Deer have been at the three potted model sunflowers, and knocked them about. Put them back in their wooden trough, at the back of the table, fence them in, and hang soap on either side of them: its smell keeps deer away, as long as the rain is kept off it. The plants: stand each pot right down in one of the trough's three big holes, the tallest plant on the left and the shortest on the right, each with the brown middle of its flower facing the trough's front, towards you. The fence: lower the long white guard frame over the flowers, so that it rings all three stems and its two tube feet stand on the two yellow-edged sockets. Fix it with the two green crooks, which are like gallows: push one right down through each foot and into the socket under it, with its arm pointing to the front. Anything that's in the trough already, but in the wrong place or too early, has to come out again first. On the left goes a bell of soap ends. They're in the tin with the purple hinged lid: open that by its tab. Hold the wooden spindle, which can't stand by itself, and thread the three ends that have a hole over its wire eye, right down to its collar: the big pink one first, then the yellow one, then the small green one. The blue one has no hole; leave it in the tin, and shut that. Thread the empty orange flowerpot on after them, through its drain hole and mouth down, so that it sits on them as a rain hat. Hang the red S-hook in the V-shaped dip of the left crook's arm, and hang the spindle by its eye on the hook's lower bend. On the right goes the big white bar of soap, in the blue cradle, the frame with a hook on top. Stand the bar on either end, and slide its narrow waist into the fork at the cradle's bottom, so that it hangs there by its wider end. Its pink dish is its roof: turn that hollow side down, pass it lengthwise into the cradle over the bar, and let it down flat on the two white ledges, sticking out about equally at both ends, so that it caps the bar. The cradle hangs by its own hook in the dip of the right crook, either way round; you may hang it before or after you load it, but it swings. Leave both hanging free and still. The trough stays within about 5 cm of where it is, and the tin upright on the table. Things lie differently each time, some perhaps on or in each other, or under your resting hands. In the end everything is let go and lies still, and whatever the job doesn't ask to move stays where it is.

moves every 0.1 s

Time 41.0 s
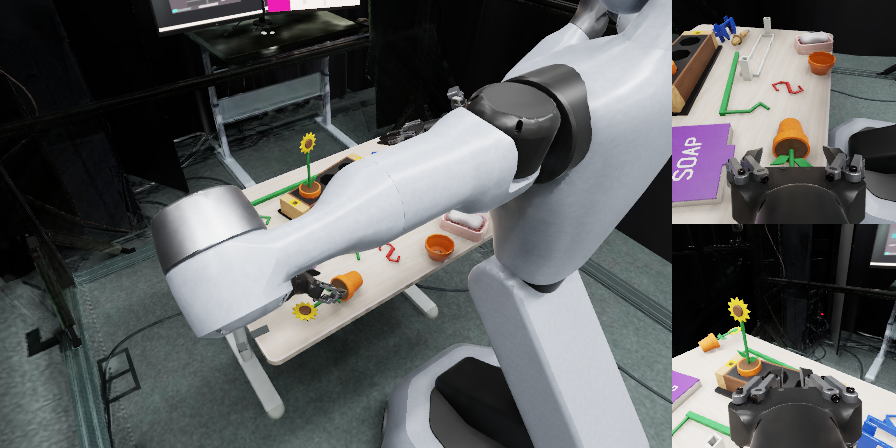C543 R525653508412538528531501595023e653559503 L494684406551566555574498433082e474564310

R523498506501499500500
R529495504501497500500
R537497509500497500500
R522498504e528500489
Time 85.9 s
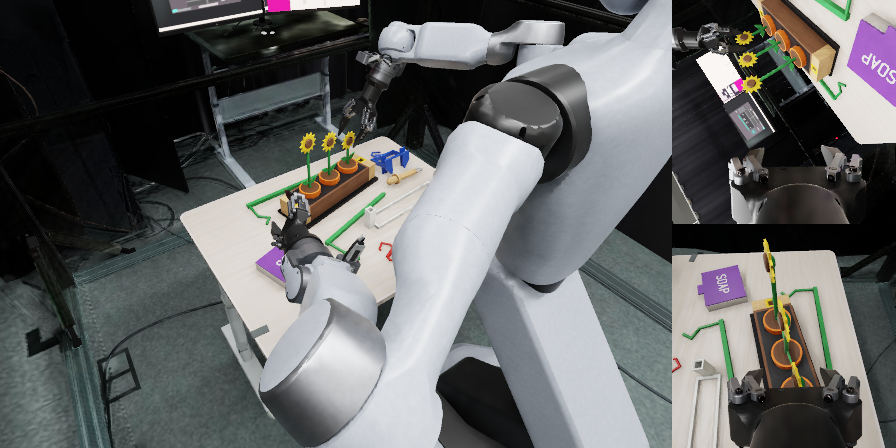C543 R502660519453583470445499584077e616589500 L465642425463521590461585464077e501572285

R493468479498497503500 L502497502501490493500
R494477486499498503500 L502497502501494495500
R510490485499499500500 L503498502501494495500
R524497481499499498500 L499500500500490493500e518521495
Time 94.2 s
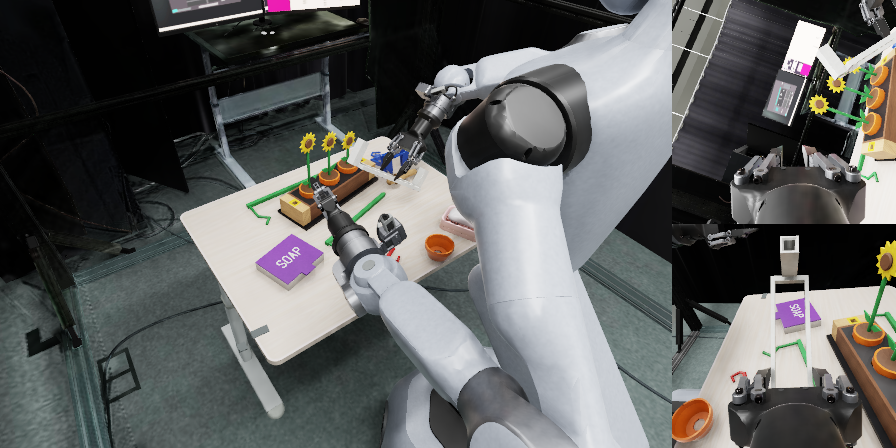C543 R530666483440560447439508579056e655592498 L484632432461499592534593515027e549607284

R484473489486502513490e502521492 L515495505515504490500
R482472488486502514490 L515495505515504490500
R482472488487502513490 L515495505515504490500
R483472487486502513490 L515496506516504490500
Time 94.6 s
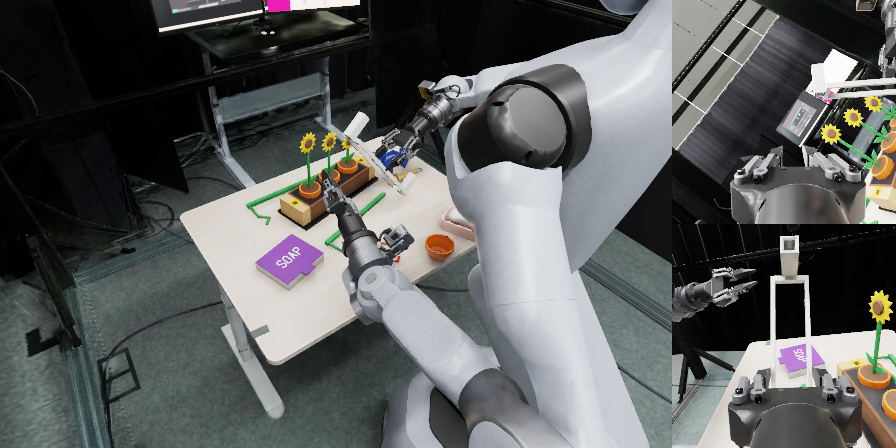C543 R523654478429536439439512578056e656599495 L491628434466483592548581533027e551611286

R483472487486502513490 L515495506516504490500
R483473488486502513490 L515496506515504490500
R483471487486502514490 L515495506515504490500
R483472487487502513490e490527487 L515495506515504490500
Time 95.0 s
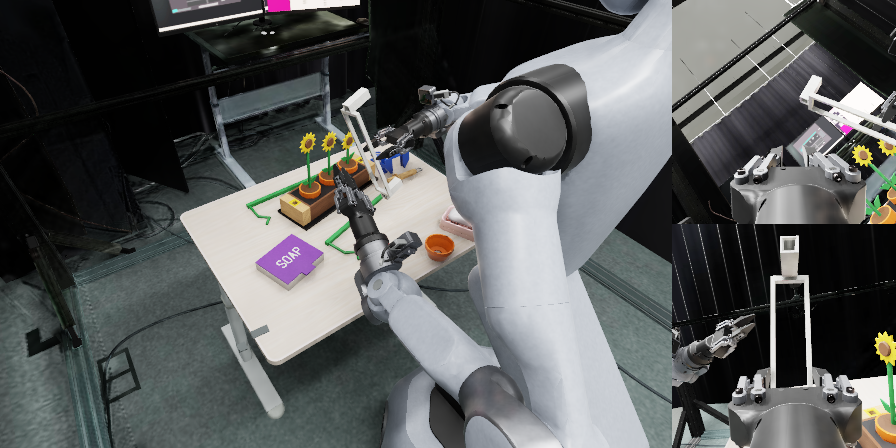C543 R515641471423505437438516577056e652608491 L498624437468464588562561548027e552618292

R484473487487501513490e488528485 L515495505515504490500e490514510
R483470488486502514490 L512497504512503492500e484510508
R483472489486502513490 L512499505509503494500
R483472488486502513490 L506500503505502496500
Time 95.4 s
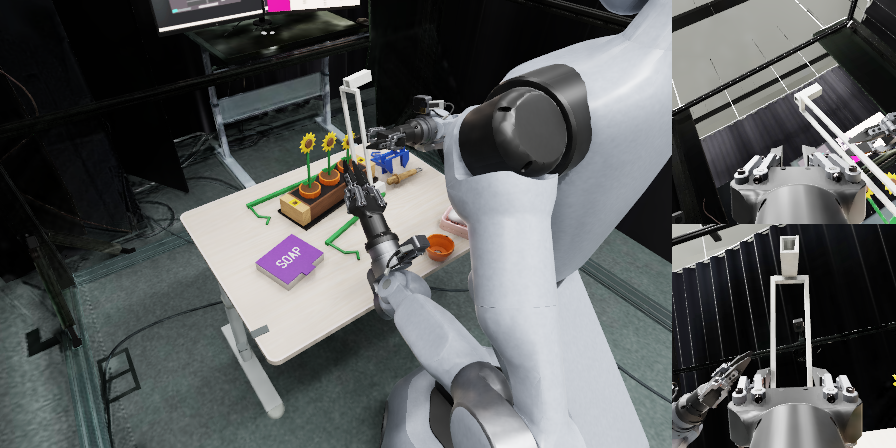C543 R508629466423477441437519575056e646619485 L503622438467454582570546554027e549623295

R483472488486502514490 L501501501e484499499
R484472487486502514490 Le478497496
R485475489487502512490 L502501501
R491484493492501508490
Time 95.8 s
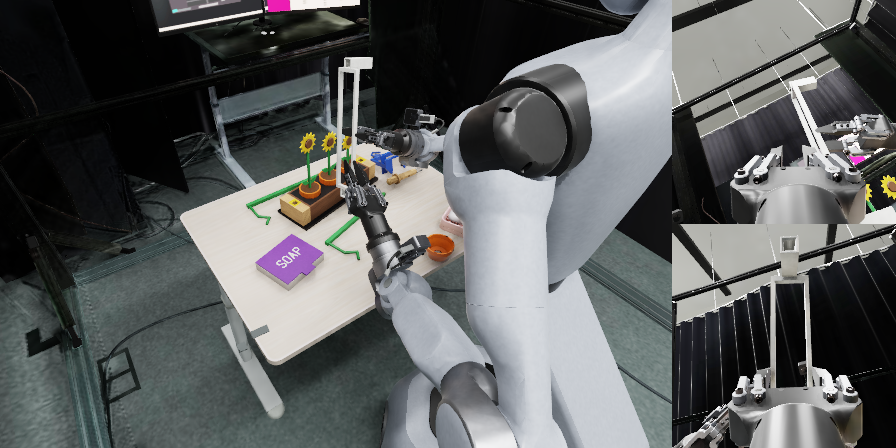C543 R502619461428454448435521573056e639627479 L503622438467453582571545554027e545622295

R492487496494501506490 Le486498498
R492485497493501507490 Le482497498
R492485493493500507490e486513485
R493489496495501505490e489511487
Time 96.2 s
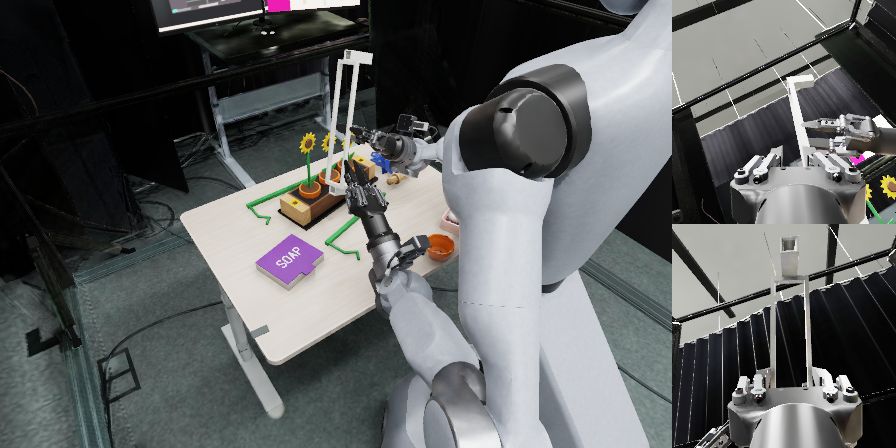C543 R498613459433442454433521571056e632632474 L503622438467453582571545554027e540622294

R496492499497501503490
R497493499497501503490 Le484497499
R497493499497501503490 Le482497499
R497494497498500503490
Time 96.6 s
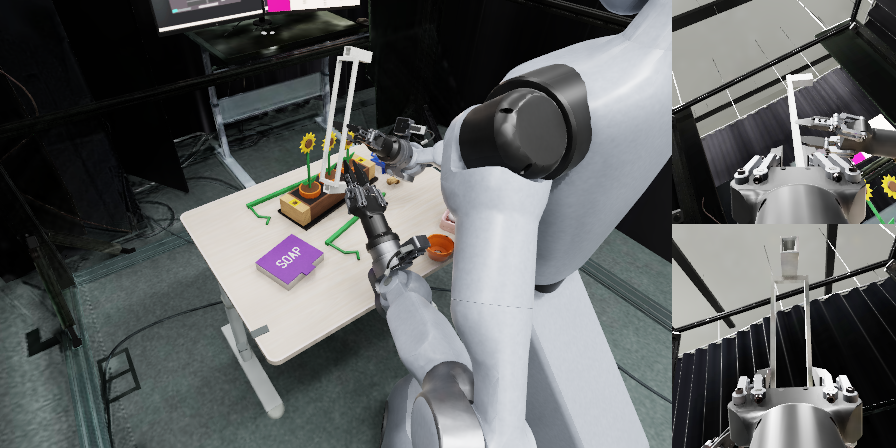C543 R497611457435438457433522571056e630634471 L503622438467453582571545554027e536621294

R497494499498500503490
R497494499497500503490
R497494499497501502490 Le488498500
R498496500 Le486497500
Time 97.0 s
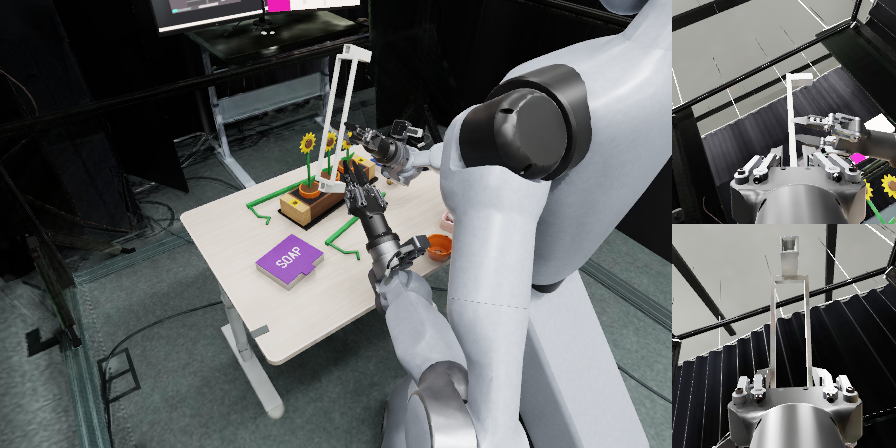C543 R496609457436434460433522571056e628635469 L503622438466453582571545555027e534621294

R500496500
R500496500
R501497500
R501498500
R500498501e498497504
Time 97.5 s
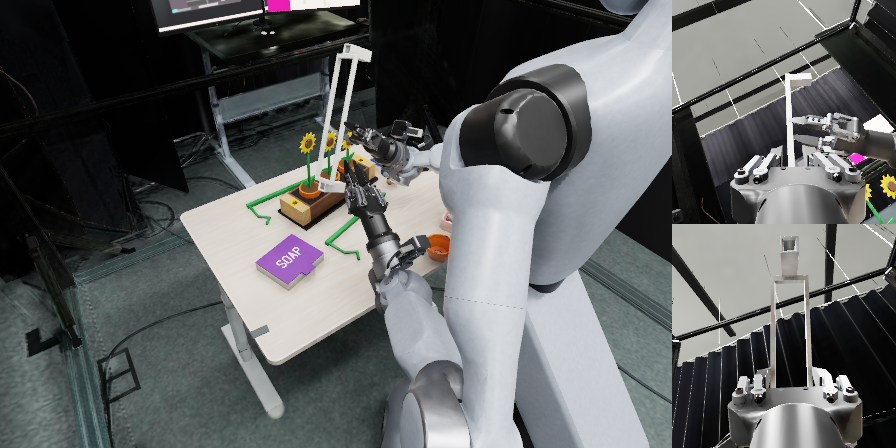C543 R496609457436434460433522571056e628635469 L503622438467453582571545554027e532620294

R500497501e498497504
hold
hold
hold
hold
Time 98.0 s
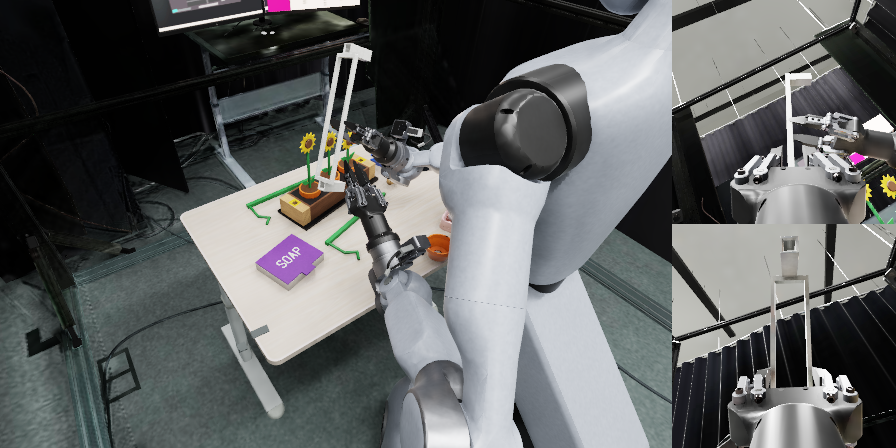C543 R496609457436434460433522571056e628635470 L503622438467453582571545554027e532620294

hold
hold
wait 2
L495494510
L491489518
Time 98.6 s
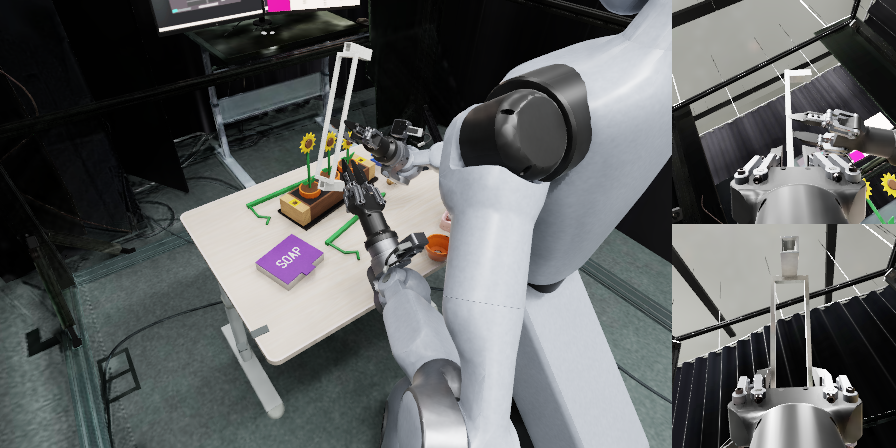C543 R496608457436434460433522571056e628635470 L501622441466454582571545554027e532621295

L494487515
L495490512
L495492512
L496491511e491504507
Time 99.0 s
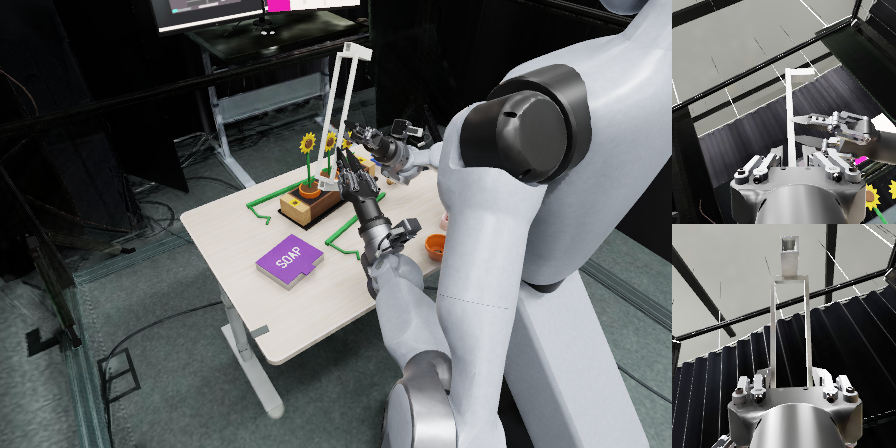C543 R496608457436434460433522571056e628635470 L499618446466454582571545554027e529624298

L497493509e492503505
L499495506
L499496505
L499496506
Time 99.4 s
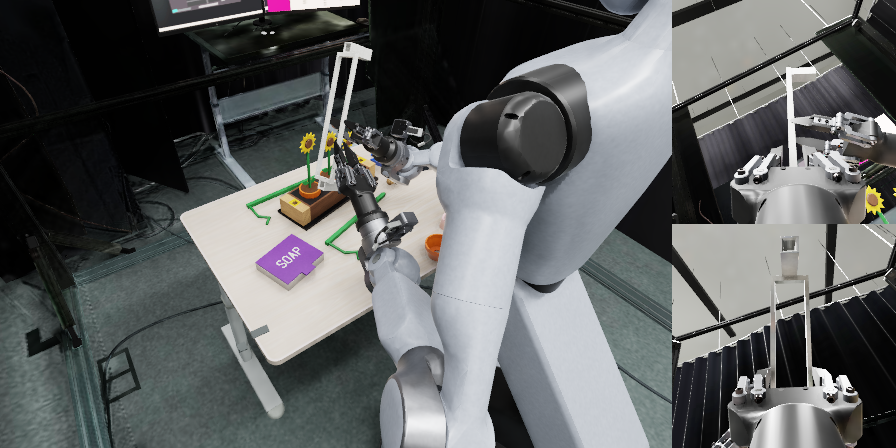C543 R496608457436434460433522571056e628635470 L498617448466454582571545554027e527625300

L499495507
L499495507
L499495505
L500497503
